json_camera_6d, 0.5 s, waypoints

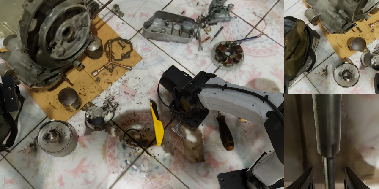R 135 72 873, 0 35 94, 78 59 -22, 36. L -316 0 580, -9 -15 99, 99 -16 6, 98. Camera 862, 0 -33 -94
{"right": {"position": [0.135, 0.072, 0.873], "rotation": [0.632, -0.727, 0.268, 0.775, 0.591, -0.224], "gripper": 0.036}, "left": {"position": [-0.316, 0.000, 0.580], "rotation": [-0.148, -0.977, -0.157, 0.985, -0.159, 0.062], "gripper": 0.098}}

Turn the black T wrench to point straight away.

{"right": {"position": [0.134, 0.072, 0.872], "rotation": [0.626, -0.732, 0.269, 0.780, 0.585, -0.222], "gripper": 0.000}, "left": {"position": [-0.316, 0.000, 0.580], "rotation": [-0.147, -0.976, -0.158, 0.985, -0.159, 0.062], "gripper": 0.098}}
